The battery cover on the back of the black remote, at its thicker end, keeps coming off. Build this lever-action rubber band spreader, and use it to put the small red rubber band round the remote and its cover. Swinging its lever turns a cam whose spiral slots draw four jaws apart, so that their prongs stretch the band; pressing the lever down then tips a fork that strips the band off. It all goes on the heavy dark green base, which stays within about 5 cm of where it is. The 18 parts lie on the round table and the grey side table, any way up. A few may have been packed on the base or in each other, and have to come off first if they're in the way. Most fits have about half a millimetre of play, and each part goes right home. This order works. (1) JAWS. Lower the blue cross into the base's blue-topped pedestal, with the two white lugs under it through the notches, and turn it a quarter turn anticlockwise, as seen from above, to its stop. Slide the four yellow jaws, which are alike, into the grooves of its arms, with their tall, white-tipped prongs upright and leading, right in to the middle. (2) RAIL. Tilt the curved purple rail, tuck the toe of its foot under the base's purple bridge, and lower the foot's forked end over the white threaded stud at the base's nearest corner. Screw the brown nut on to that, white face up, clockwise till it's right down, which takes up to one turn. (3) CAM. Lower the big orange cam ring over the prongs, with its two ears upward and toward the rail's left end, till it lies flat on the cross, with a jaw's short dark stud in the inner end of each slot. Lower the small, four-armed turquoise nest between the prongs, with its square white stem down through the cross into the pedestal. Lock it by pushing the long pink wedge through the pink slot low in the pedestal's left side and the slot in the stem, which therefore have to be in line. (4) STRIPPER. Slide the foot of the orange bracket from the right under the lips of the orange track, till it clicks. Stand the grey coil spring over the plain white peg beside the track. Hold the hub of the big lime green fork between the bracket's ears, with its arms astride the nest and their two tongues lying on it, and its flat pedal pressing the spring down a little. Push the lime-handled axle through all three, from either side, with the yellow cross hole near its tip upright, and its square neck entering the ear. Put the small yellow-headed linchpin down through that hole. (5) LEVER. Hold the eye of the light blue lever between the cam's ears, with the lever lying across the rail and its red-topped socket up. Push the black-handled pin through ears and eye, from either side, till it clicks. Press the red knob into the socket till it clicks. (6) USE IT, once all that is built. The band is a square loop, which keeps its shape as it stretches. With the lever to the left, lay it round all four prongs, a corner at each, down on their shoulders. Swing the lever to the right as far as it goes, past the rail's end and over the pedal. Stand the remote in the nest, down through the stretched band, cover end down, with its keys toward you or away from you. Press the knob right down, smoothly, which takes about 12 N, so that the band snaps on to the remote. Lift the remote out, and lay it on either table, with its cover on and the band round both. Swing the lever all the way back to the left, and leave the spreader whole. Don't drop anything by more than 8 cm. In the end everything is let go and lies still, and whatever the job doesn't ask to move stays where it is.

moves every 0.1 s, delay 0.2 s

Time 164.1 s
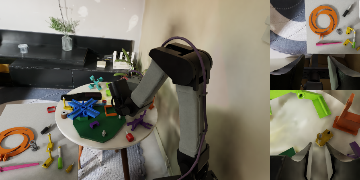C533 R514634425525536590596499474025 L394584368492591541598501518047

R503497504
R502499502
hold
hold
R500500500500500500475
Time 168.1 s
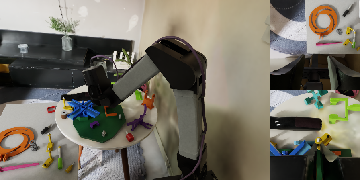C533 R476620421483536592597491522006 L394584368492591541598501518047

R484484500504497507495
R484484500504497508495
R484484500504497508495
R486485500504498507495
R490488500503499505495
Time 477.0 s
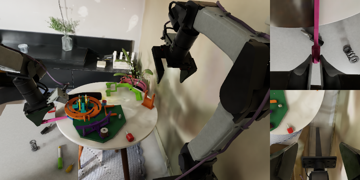C533 R541584398492591542598500519083 L423641391530595506531496405015

L562473531514510478490
L562473531514510477490
L562473531514510477490
L562473531514510477490
L562473531514510477490
L562473531514510477490
L562473531514510477490
L562473531514510477490
L500500500500500500490
hold
L503499501
L503499501
L503499501
L503499501
L503499501
L503499501
L503500501
L503499501
L503499501
L503499501
L503499501
L503500501
L500499500
L497499500
L494498499
L492498499
L492495500500501501490
L491492501501503504490
L490489504502504506490
L488486505502504508490
L487483506502505509490
L486481506502505510490
L485481506501505510490
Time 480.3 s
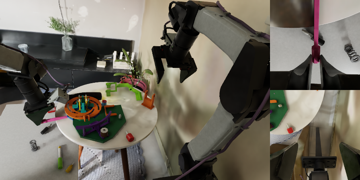C533 R541584398492591542598500519083 L423640392527596506529498404015

L484481505501504511490
L486485502500503510490
L489490499499501508490
L491492499499500507490
L493492500499499506490
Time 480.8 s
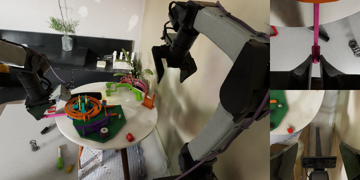C533 R541584398492591542598500519083 L423636395522597508523502403015

L492493499499499505490
L491494498498499505490
L490494497498498504490
L490494498498498504490
L490494497498498504490
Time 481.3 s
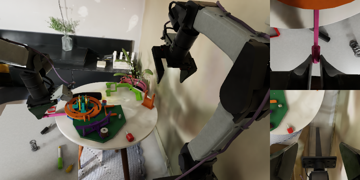C533 R541584398492591542598500519083 L423636395520598508522504403015

L490494497498498504490
L490495498498499504490
L492496498499499503490
L494498499
L495500500
L497500500
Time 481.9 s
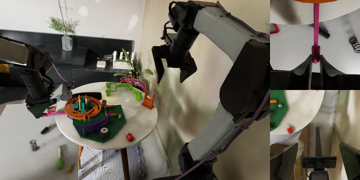C533 R541584398492591542598500519083 L422634395517598507522503403015

L498500501
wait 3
L499500502
L499500502
L499501503
L499501503
L499501503
L499501503
L499501503
L499501503
L499501503
L500500503
L500501502
L501500502
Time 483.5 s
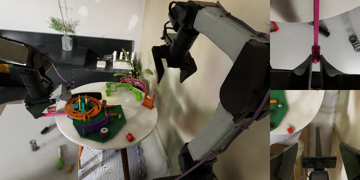C533 R541584398492591542598500519083 L421634394516598507523503403015

L500500502
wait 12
L502500500
L503500501
L505500501
L506501501
L507501500
L507502500
L506501499
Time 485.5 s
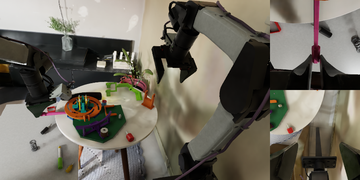C533 R541584398492591542598500519083 L421634396516598508523504403015

L506501499
L506500498
L506500498
L506500498
L506500498
L506500498
L506500498
L506500499
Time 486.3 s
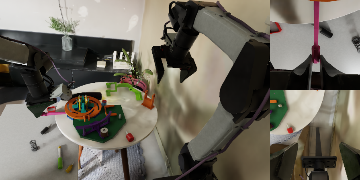C533 R541584398492591542598500519083 L421634396516598507523504403015

L505500499
L505500499
L505500499
L505500499
L505500500
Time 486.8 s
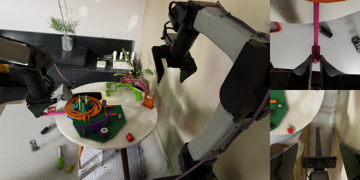C533 R541584398492591542598500519083 L421634396515599507524504403015

L505500500
L504500500
L504500500
L504500500
L504500500
L504501500
L504501500
L504500500
L504500500
L504500500
L503500499
L503500498
L502500498
L502500497
L502500496
L502500495
L503500494
L503500493
L504500494
L504500494
L505500494
L506500494
L505500494
L505500494
L505500495
L505500495
L505500495
L505500495
L505500495
L505500495
L505500495
L505500495
L505500495
L505500495
L505500495
L502500494
L499500493
L499500493
L496500492
L493500491
L492499491
L493498493
L491497496
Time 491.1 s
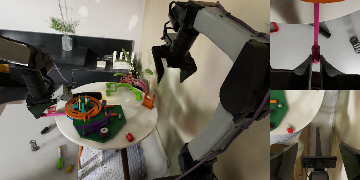C533 R541584398492591542598500519083 L422635395516599506524502403015

L484497495500499504490
L483497494500498505490
L484497494500498505490
L485497494500498505490
L485497494500498505490
L484497494500498505490
L482497493499498505490
